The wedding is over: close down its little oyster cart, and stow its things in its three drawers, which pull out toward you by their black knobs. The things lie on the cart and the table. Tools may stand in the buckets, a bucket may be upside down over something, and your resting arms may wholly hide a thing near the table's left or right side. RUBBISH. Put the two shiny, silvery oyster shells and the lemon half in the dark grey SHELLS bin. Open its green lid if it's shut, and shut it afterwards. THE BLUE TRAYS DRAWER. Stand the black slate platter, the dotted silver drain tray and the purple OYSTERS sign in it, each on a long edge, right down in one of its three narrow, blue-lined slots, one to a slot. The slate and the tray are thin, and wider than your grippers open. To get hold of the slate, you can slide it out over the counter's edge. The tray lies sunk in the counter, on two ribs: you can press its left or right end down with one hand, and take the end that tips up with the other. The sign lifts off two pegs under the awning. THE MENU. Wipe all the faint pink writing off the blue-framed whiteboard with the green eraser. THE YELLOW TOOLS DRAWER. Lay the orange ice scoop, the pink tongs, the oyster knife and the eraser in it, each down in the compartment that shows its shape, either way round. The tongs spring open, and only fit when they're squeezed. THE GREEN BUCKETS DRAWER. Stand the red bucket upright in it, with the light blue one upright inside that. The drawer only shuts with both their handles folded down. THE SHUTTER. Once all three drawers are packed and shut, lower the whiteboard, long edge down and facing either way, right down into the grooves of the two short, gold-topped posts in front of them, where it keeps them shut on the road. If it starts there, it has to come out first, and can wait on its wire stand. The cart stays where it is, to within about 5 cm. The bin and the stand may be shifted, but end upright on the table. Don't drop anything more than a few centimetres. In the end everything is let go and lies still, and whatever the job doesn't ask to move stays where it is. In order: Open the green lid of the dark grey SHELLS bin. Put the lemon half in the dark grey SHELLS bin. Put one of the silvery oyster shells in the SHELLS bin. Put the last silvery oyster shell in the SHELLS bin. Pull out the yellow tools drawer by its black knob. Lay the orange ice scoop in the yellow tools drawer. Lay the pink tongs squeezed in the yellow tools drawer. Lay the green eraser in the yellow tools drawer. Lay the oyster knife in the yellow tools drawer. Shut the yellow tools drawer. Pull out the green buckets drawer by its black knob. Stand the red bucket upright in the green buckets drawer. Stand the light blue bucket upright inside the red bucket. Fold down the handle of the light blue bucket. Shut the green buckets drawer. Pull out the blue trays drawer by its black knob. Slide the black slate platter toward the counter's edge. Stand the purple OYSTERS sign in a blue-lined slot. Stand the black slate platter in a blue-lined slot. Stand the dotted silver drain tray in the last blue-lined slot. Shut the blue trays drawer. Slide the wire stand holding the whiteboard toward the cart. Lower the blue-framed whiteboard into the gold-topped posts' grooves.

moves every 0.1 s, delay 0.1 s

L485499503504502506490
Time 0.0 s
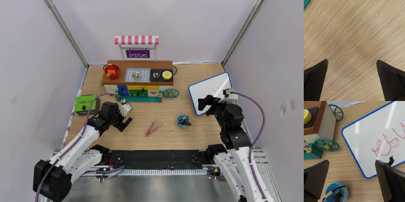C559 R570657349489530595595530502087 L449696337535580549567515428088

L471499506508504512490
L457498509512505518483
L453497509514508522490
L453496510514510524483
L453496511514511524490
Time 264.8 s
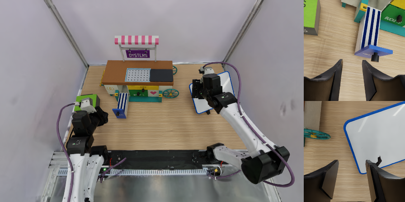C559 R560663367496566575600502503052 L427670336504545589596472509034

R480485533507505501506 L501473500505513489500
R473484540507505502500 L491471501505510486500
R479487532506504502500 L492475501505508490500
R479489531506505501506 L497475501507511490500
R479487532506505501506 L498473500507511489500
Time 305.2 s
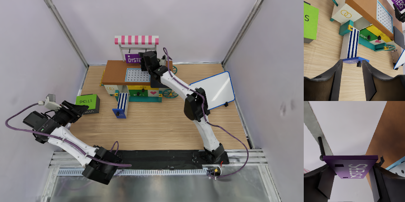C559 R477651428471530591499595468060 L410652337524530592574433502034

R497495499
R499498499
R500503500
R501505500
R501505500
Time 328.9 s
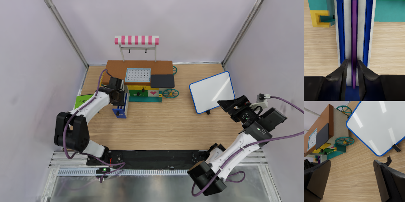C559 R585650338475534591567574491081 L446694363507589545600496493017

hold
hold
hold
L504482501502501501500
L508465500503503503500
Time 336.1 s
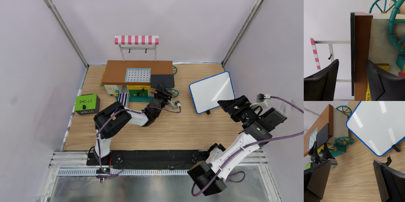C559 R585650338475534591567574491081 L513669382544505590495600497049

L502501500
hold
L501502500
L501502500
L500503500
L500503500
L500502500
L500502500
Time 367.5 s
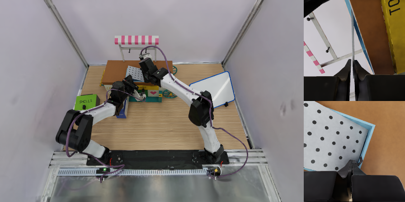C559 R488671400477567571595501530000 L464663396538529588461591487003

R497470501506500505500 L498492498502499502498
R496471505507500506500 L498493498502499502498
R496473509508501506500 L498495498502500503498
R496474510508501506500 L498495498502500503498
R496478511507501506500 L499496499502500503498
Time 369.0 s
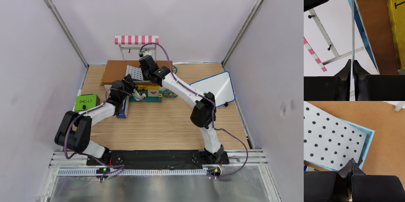C559 R486662399473562574595504532000 L463661396537529588460591487003

R500504499
R501504499
R501504500
R501504499
R500504499
R500504499
R500503499
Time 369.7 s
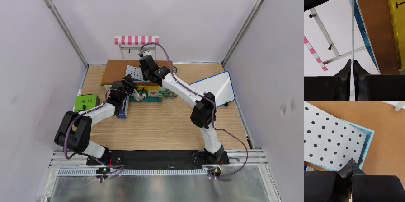C559 R486662399473561574595503531000 L463661396537528589460591488003

R501503500
R513502492500502502500
R526501484500504505500
R537499476500505508500
R530487484502505510500
R527477489505506515500
R525482488505506516500
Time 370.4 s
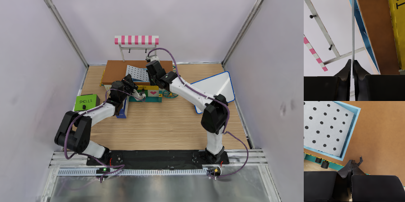C559 R498662392475562575596506527000 L463661396537528589460591488003

R532495480502506515500
R524497484501504512500
R523493485502504514500 L500495500
R524493484502504515500 L501490500
R531498478500505515500 L501485500
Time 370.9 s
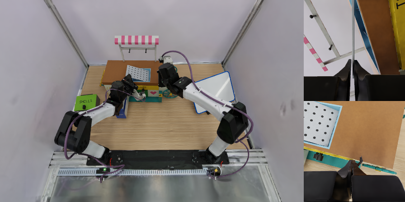C559 R509660385474557578597514522000 L463661396537528589460591488003

R524497484500504512500 L501487501
R523494484501504513500 L501485501
R523497483501504513500 L502482501499499499498
R531505477499504513500 L503478500
R524503482499503512500 L503479500
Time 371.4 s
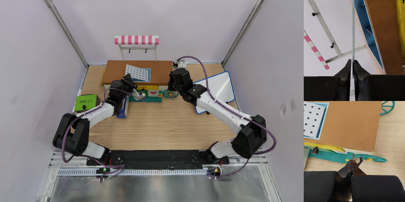C559 R522658378473553580596525515000 L462658395537528589460591488003

R523499483500503513500 L504482497497496496498
R523500482500503513500 L504486494495493493498
R530506477499504513500 L504489491493491491498
R523505482499503511500 L501489493494491492498
R523503481499502511500 L498489493493489490498
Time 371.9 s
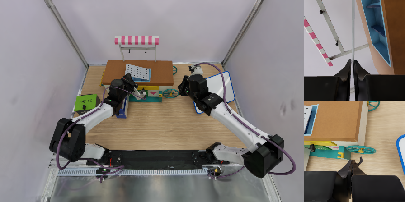C559 R535655370473548583593536509000 L464654392536529589464592484003

R523506481498502511500 L497489492492488489498
R530511477496503511500 L498489489491486488498
R522511480496502510500 L499490491493489490498
R521510479496501510500 L498490490492488490498
R522514478495500510500 L497491489492487489498
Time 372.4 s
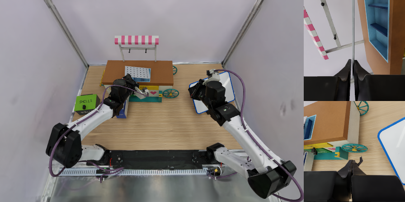C559 R548651363474541588589546505000 L464651388530532590476594475003

R529518474493501511500 L498490486490485488498
R521516478494500509500 L499490489493488490498
R518514478494499510500 L498489488492487489498
R518517478493498511500 L496491487492486489498
R525519475493499512500 L497490484490485488498
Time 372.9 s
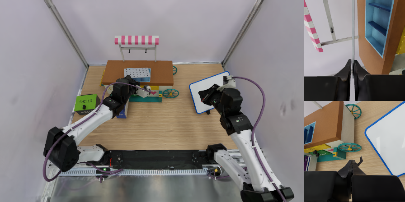C559 R560649356476537590584554500000 L465649384524536590491593466003

R517517479493499510500 L498490486492487491498
R512515478494496511500 L497490485492487490498
R512515478494495512500 L496491484491486490498
R523516475494497513500 L497491481490485489498
R514516480494495511500 L497492485492487491498
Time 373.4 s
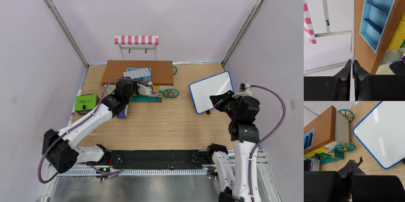C559 R575648348483534592578562492000 L466646379519541589506590457003

R508514479495491512500 L496492483492486491498
R507512478496490513500 L495494482491486491498
R519508475497493514500 L496492479490485490498
R511504481498493512500 L497492484492487492498
R494499490501488509500 L496494480490484491498
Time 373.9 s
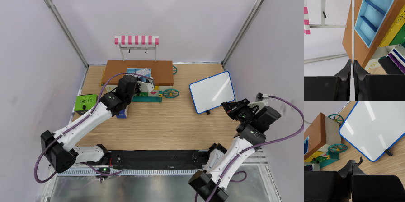C559 R589651340488537592570569481000 L467642373515546588523585452003

R481498497502486507500 L497496476487482489498
R482497498503489505500 L498496471485479487498
R488497499502492504500 L499499469483478486498
R490497500502493504500 L495505468482477487498
R492497500501495504500 L492510467480476488498
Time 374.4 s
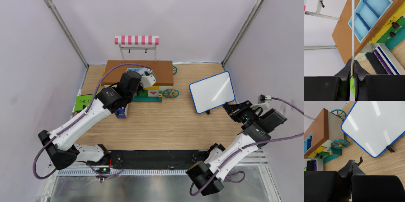C559 R587651338480536591568572487000 L470635365513552584547572448003

R495498501501497503500 L490512467480476489498
R498499501 L490512468480476489498
L488513469481476490498
L489515469481478491498
L490517470481479491498
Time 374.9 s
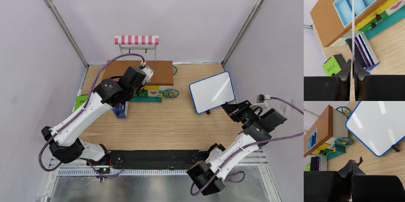C559 R586650338476534591567574491000 L470635355507566574574547452003

L491518471481481492498
L491518474482482493498
L490518476483483494498
L488518479484483494498
L488517480484484495498
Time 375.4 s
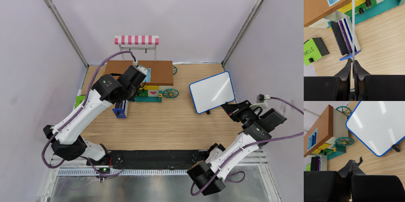C559 R585650338475534591567574491000 L470639348507576564587528459003

L487516483485484496498
L487515483485485496498
L487515484486486497498
L487515484486487497498
L487515485487488498498
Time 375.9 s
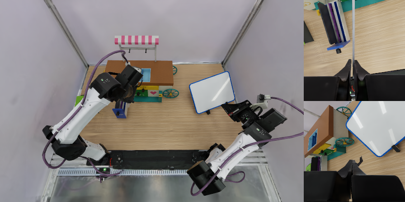C559 R586650338476533591567574491000 L468643343508583555595511470003

L486516484486489499498
L485518483486489500498
L484518482486489500498
L483518482486489500498
L483517483487490500498
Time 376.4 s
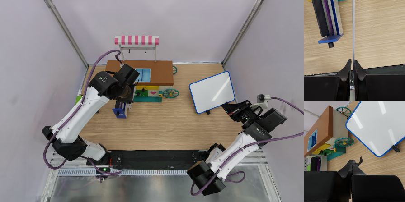C559 R586650338476534591567574490000 L467647341510588547598499481003

L483519487488491501498
L483521490488492501498
L484525498490494502498
L485527506492495502498
L486528513494497503498
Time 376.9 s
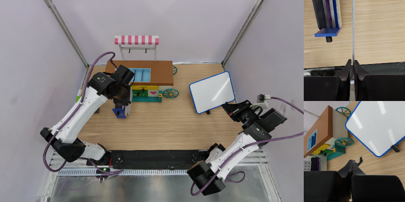C559 R586650338476534591567574490000 L464652341510591540599494489003

L486528518496499503498
L486525521497501504498
L485525523496502505498
L485521524496502505498
L484521525495502506498
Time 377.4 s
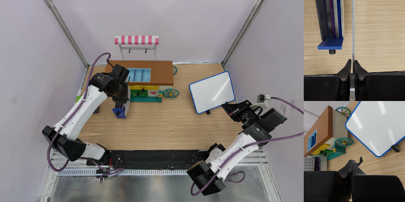C559 R586650338476534591567574490000 L460659349510590541599492493003

L481521520494503506498
L480520515494503506498
L484516507494503505498
L485517500494503505498
L486519495493503505498
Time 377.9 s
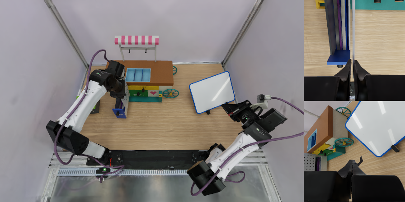C559 R586650338476534591567574490000 L455662357510590542599492493003

L485519495493502505498
L487517494494501505498
L490516494495501504498
L493516492495501504498
L493515492495501504498
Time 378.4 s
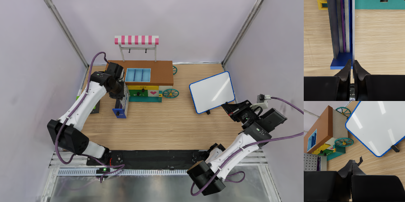C559 R586650338476534591567574490000 L452667358509591540599494492003

L493512492495501504498
L493508492496501504498
L493506492496500504498
L493505491495500504498
L493505491495500503498
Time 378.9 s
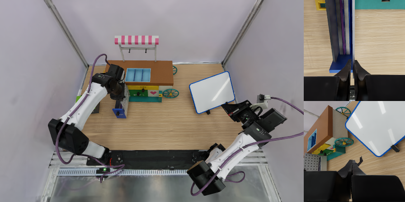C559 R586650338476534591567574490000 L452669358509591540599494492003

L493505490495500503498
L493505490495500503498
L493505490495500504498
L494504491495501503498
L495503492496500503498
L496503495497500502498
L498502498
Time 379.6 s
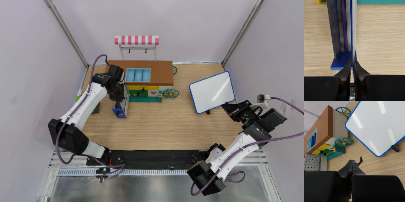C559 R586650338476534591567574490000 L451670356508593537600495491003

hold
hold
L499500502
L499500502
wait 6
L501504502
L501507502
L501507502
L501510502
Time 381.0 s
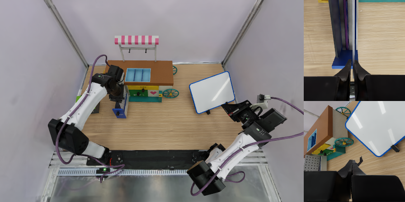C559 R586650338476534591567574490000 L450670355507593536600496491003

L501511502
L501510503
L501511503
L501511504
L501510503
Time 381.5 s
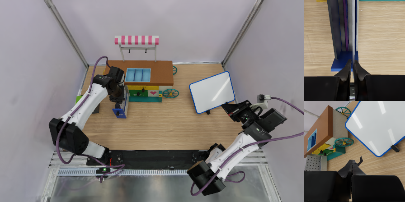C559 R586650338476534591567574490000 L450673355506593535600496492003

L501507503
L502504503
L501503503
L501503502
L501503502
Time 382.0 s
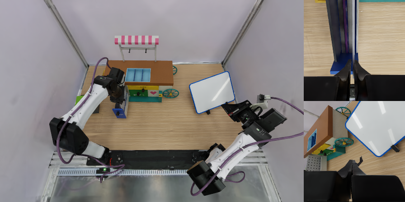C559 R586650338476534591567574490000 L450674356507593536600496492003

L501503501
L501502501
hold
hold
hold
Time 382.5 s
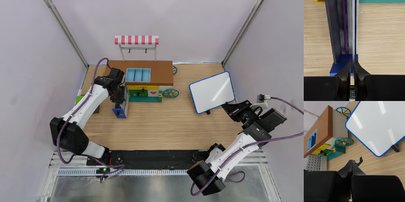C559 R586650338476534591567574490000 L451675356507593536600496492003

hold
hold
L500508499501500500498
L500514498502500500498
L500518497
L501508499504500499498
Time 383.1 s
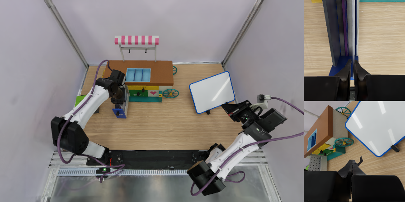C559 R586650338476534591567574490000 L450679355506593535600496492003

L500502501506500499498
L500499501506499499498
L500500501506499499498
L500501501505499499498
L500503501505499500498
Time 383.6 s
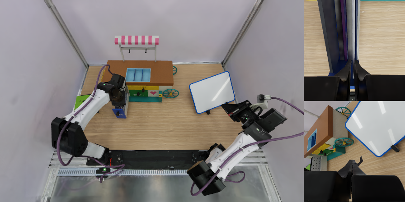C559 R586650338476534591567574490000 L450684355507592538600496492003

L500504500504500500498
L500504499
L500502498
L500501497
L500500496
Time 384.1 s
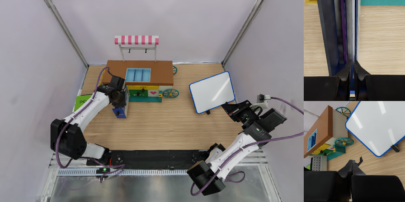C559 R586650338476534591567574490000 L450685356508591541600495492003

L500500496
L500500496
L500500496
L500500496
L499500497
L499500497
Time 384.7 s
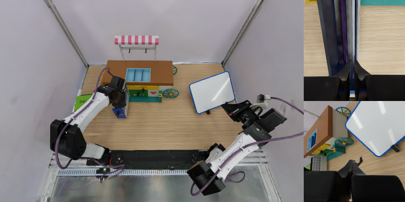C559 R586650338476534591567574490000 L450685356507590542600496492003

L499500497
L499500497
L499500498
L500500498
L500500498
L500500498
L500500498
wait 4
L499500499500500500516
L499500499500500500516
L500500500500500500514
L501499503
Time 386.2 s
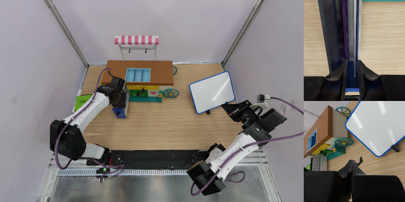C559 R586650338476534591567574490000 L450685354506591540600497492017

L502499505
L502499505
L502499505
L503481503504500498500
L504463501507500498500
L504455497514500498500
L504452495520500498500
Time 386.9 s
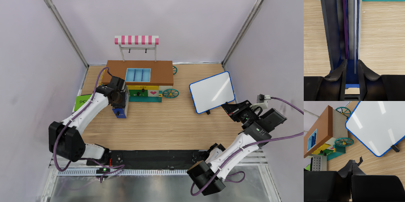C559 R586650338476534591567574490000 L450680354507589545600496491018

L500462487523500498505
L497475481524499499505
L494491474523498500507
L494497472525498500500
L493505476524497499505
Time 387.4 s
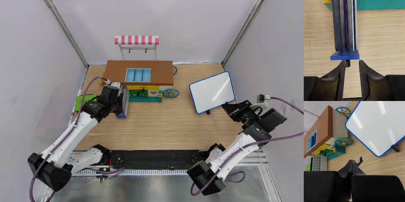C559 R586650338476534591567574490000 L450670344511574567599497487024

L491509483522495499500
L492511490519494499500
L494507497514494499500
L496507503512495499500
L496505507511495498500
